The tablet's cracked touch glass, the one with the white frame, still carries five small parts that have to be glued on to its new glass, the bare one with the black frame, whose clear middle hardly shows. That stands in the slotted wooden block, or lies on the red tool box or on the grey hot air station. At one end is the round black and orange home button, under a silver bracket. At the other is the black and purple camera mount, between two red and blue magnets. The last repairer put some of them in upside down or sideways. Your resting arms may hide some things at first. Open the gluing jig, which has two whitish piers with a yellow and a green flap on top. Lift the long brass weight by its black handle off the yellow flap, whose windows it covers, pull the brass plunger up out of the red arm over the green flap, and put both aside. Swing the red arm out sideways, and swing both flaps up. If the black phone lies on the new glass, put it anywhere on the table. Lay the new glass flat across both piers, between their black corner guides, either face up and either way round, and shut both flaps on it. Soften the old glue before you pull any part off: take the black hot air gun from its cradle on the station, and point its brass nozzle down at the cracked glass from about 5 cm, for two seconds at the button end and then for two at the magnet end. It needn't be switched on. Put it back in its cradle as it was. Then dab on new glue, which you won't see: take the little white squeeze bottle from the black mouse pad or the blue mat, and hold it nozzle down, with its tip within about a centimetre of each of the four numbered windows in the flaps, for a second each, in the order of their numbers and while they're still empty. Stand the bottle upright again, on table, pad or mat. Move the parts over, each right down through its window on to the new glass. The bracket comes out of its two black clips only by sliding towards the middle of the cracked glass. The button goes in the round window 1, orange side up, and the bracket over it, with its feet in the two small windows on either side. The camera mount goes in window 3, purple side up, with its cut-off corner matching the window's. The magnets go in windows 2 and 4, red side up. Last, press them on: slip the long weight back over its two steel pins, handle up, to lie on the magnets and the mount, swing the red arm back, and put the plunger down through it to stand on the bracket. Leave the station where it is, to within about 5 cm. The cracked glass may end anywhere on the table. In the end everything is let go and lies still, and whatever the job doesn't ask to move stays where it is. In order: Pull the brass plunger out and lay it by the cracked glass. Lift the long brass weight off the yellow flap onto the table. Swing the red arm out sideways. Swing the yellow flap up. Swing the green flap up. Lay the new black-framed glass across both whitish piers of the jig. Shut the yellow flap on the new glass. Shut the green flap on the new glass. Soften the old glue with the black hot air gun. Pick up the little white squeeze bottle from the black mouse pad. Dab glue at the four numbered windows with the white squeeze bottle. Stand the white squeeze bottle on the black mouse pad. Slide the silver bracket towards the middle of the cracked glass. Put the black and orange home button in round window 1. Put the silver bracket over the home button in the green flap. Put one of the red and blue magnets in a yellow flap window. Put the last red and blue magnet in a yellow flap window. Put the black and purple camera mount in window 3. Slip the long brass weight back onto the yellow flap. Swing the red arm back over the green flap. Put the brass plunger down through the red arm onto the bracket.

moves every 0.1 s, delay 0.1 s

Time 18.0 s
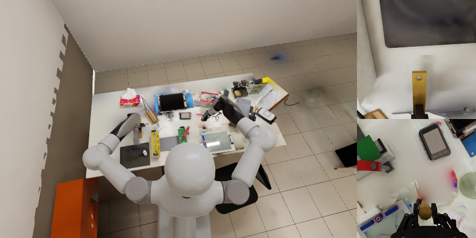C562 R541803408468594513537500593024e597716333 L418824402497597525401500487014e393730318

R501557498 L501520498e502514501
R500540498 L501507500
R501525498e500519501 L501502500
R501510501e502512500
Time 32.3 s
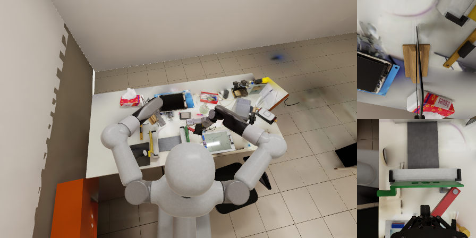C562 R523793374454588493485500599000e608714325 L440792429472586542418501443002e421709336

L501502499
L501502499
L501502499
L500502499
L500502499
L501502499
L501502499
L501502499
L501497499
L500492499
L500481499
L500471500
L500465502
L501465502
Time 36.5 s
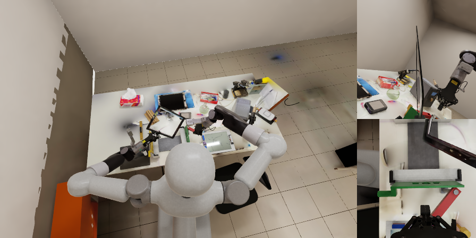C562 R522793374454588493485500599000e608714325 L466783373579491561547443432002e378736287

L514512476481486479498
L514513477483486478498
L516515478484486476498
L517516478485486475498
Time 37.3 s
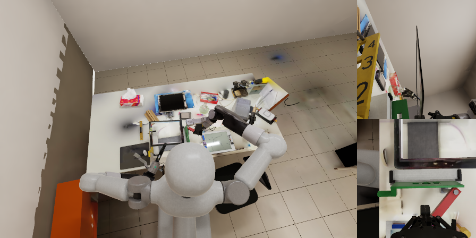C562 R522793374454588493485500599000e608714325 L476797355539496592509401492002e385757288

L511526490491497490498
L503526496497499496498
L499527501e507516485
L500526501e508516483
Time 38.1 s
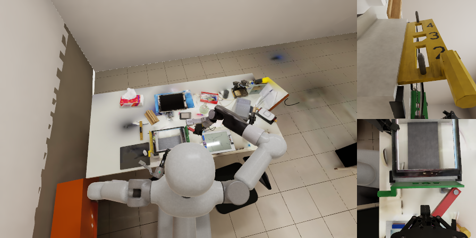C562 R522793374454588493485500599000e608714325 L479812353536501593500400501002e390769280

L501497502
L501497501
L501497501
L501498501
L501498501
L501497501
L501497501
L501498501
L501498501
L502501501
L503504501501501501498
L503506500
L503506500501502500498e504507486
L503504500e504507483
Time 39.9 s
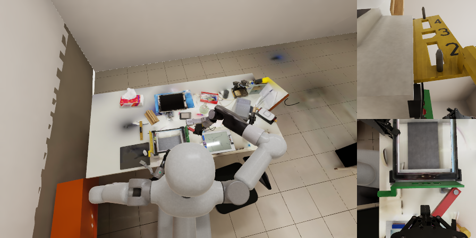C562 R522793374454588493485500599000e608714325 L480816352538500592501400500002e392772275

L501504500e505507483
L500504498
hold
hold
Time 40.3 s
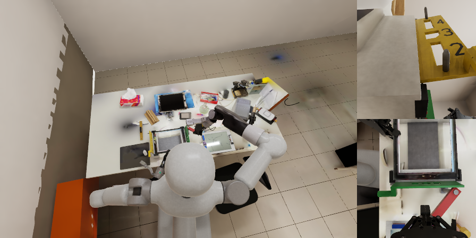C562 R522793374454588493485500599000e608714325 L480817352538500592501400500002e393774271

hold
L501501501
L501502500
L500502500500500500518
L500501500500500500518e502502495
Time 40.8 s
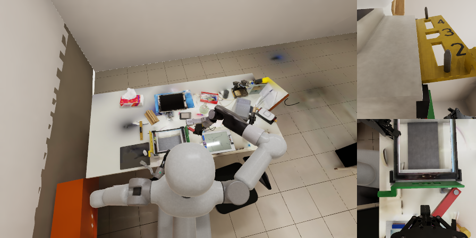C562 R522793374454588493485500599000e608714325 L480818353538500592501400499003e393774271

L500500500500500500515e502502495
hold
hold
hold
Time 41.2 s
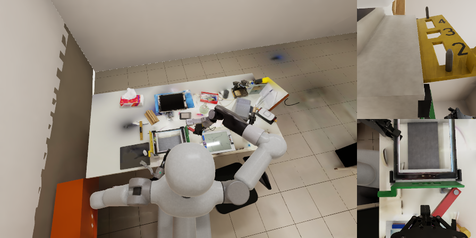C562 R522793374454588493485500599000e608714325 L480818353538500592501400499018e393774270

hold
L501500490
L503500479
L504499471501501500500
L503497470501502501500e498495483
L497481481508512505481e483476496
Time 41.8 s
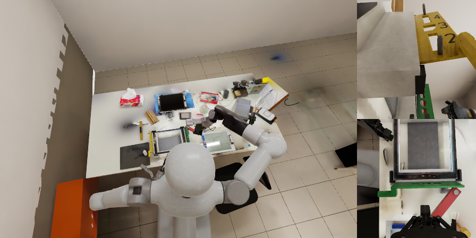C562 R522793374454588493485500599000e608714325 L481817344539498592501400498018e392772268

L491465493515521507481
L485458502518525512489
L486459504517524515500
L485464506516523518500
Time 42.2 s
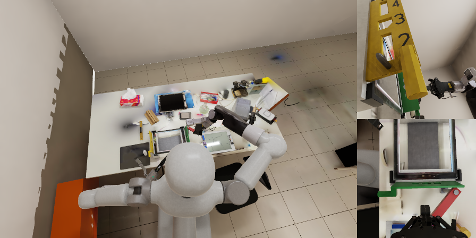C562 R522793374454588493485500599000e608714325 L478802340569488572511404474000e382755271

L485469508516522519500
L485477509516520521500
L486481509515520521500
R500510499500497502500 L485485511517519520500
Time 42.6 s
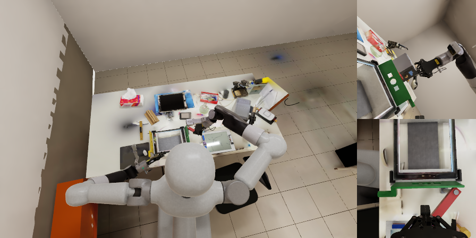C562 R522793374454588493485500599000e608714325 L474794341588496548522415453000e377739275

R500520498499494504500 L482487514520519519500
R502525497498494503500 L479492516520519518500
R501524496498494503500 L475495518521518517500
R501514498499497502500 L472501520519516519500
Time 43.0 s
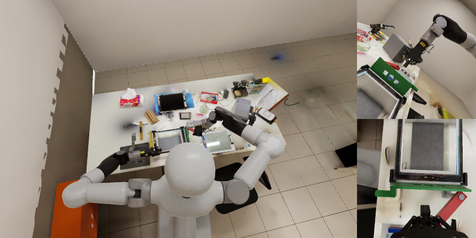C562 R522799373450586489478500597000e607718326 L467791345597513521524438425000e377733276

R502507499 L470505521518514522500
L469506522516512525500
L470508520515510526500
L471509519514509527500
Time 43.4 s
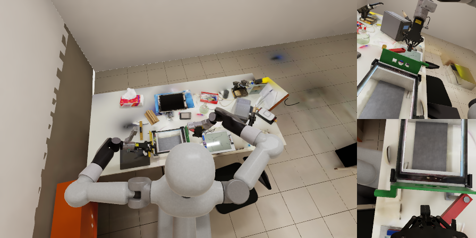C562 R522801373449585487476500597000e607719327 L455796352590543507523466409000e377735278

L471511517512508528500
L473510515511508528500
L474511512510509528500
L482507509507508521500
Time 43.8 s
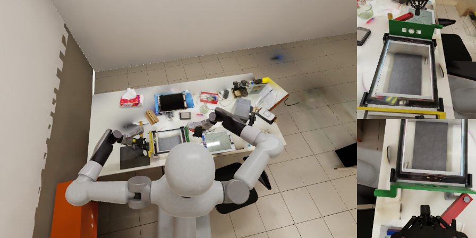C562 R522802373449585487476500597000e607719327 L441803358565575507521491403000e377735279

L489504507504506514500
R497505500 L501509505502503507500
R494510499 L511514503
R489518496 L516513501
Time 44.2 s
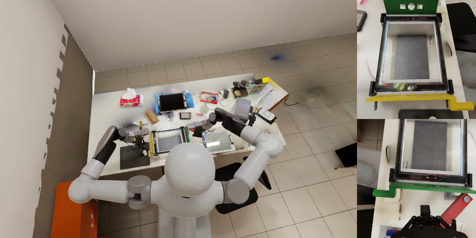C562 R521803373449585488476500597000e606721327 L438807361551586508515500401000e378738283

R486523495 L518509500
R483515494e492514508 L522501501
R481504495e492511507 L525496502
R477498495 L526499504
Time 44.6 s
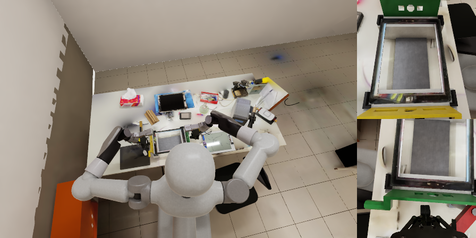C562 R515809372450586488477500597000e603724330 L445809361551586507516499401000e379743286

R475498494 L526503504
R474501493 L524510502
R475505493 L522514502
R479512494 L516517501
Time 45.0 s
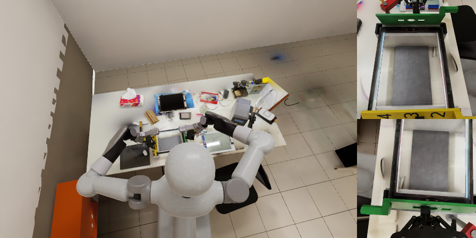C562 R508809371450586488477500597000e600725333 L453812363551586508515500401000e381747290

R481516496 L511518500
R486517496 L505512499
R490517496e493516504 L502504498
R495511498e497513502 L500502498
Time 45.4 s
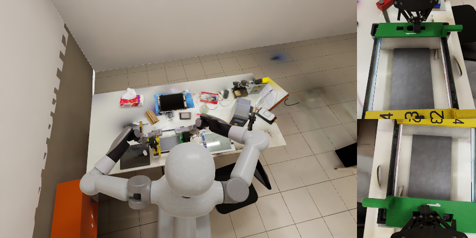C562 R501815370450586488476499597000e595729335 L457817364551586508515500401000e383751292

R497504498 L501502498
R500503498 L501502498
R500503498 L500502498
R500503498 L500502498
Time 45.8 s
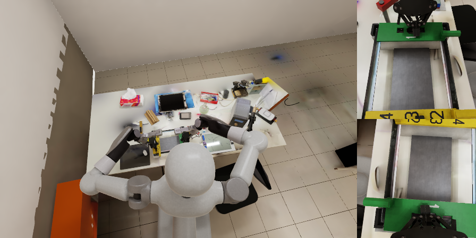C562 R500816370449585488476499597000e596731335 L457817364551585508515500401000e383750291

R500503497 L500502498
R500503497 L500502498
R500503498 L500502498
R500503498 L500502498
R500503497 L500502498
R500503497 L500502498
R500503498 L500502498
R500503498 L500502498
R500495497 L500495498
R500487497 L500487498
R513475498505496501540 L491475495500499502540
R526467501510493504540 L483465494501498503540
R545472502516489505540 L465475487500497506535
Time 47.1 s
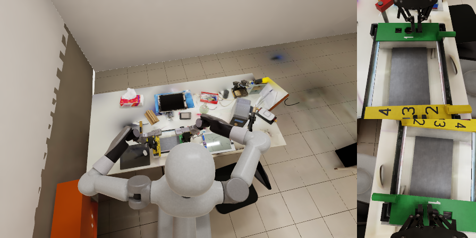C562 R504810368449585490473495596019e600728332 L454812361549587507516499401017e381747289

R558480502521487505540 L453488481499496508516
R564486502521489503528e554504449 L449505476498496509505
R564487503520492501515e548509445 L452516474498497509500
R563491503518494497500 L465518477498498506500
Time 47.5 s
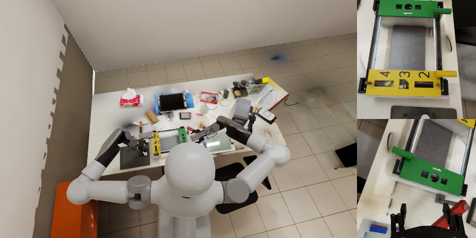C562 R529802370446584507455464582069e620726313 L434811353537593508521501402042e377734279

R563493504518496494500 L477515483498498504500
R562493505518496492500 L491507491
R563494506518496490500 L499501497
R563494506517495488500e515510454 L502498500
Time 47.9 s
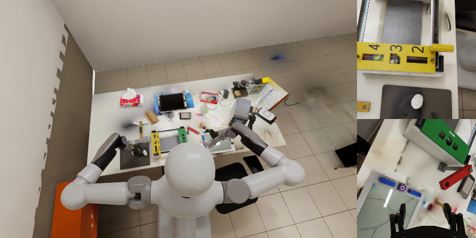C562 R556801372455586526444451567069e631728293 L427815349533594507523500403042e377728275

R562495506516495487500e511510457 L502498500
R563498505513495485500 L502498501
R562499505511495483500 L502498501
R563497507510494481500 L502498501
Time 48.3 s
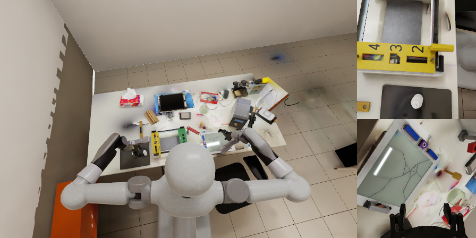C562 R581800374472587540427454550069e635730279 L427815349533594507523500403042e377728275

R563496509508494481500 L503498501
R563497510506493480500 L502498501
R563498511504492479500 L502498501
R562499511501492479500 L502498501
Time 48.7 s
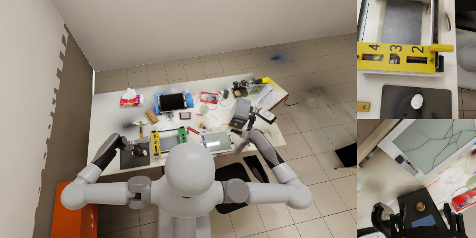C562 R604800377491589546412471539069e635731273 L427815349533594507523500403042e377728275

R562500512498491478500 L502498501
R546501511498493484500 L502498501
R531500510498495489500 L502498500
R515500505499497495500 L502498500
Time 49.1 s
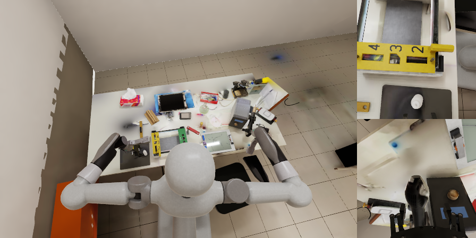C562 R628800381512589544404499528069e635731275 L428815349533594507523499403042e377728275

R503500502
hold
hold
hold
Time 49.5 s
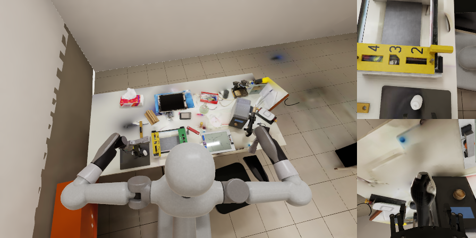C562 R629800382512589544404499527069e635731276 L428815348533594507523499403042e377728275

hold
R501507503503500498500
R502514507507500497500
R501523507509500498500
R502528508511501497500
R501528506509501497500
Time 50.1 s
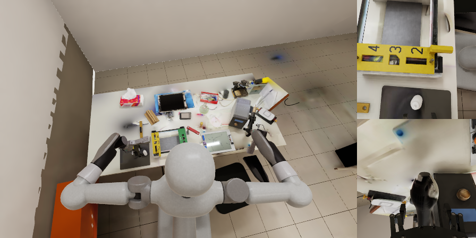C562 R630805386516582555404500528069e635731275 L428815348533594507523499403042e377728275

R499525503505500498500
R498514502502499499460
R499505500500499500460
R500500501500500500460
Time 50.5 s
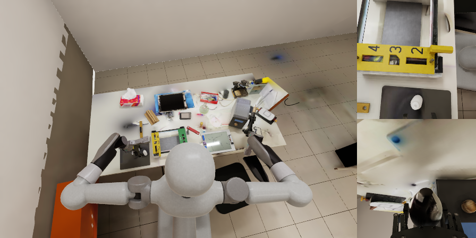C562 R630813387518578560404500528056e635731276 L428815348533594507523499403042e377728275

R500500501500500500460
R500500501500500500460
R500500501500500500460
hold
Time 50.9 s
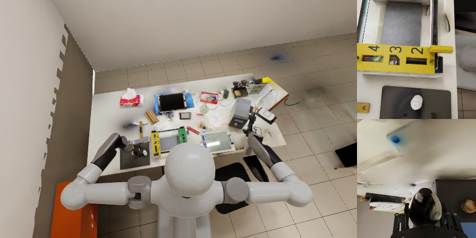C562 R630813387518578560404500528054e635731276 L428815348533594507523499403042e377728275

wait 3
R500498501
R500495501
R499490499499500501490
R499486497497500501490
R498482495497500501490
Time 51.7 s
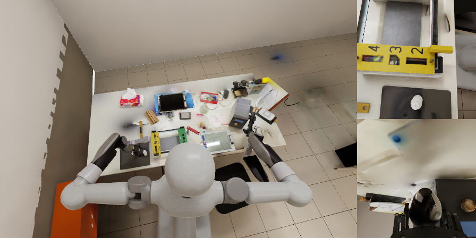C562 R630811387517579558404500528054e635731276 L428815348533594507523499403042e377728275

R498481495497500501490
R497477493495500502490
R497473491493500503490
R495471492496506507490
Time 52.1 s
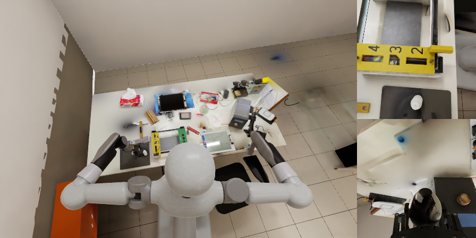C562 R629805383515585551404501528054e635731274 L428815348533594507523499403042e377728275

R495471494500512511490
R495475498503517516490
R494478501506522519490
R494480502505524519490
